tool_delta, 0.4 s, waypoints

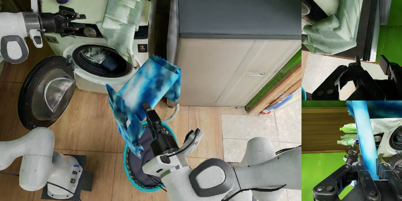R -15 671 273, -37 9 92, 2 100 -9, 24. L -286 723 685, 85 34 39, 31 -94 15, 42. Camera 1693, 0 91 41, 100 0 0

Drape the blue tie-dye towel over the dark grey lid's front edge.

R565481503502480497476 L500500500500499501499
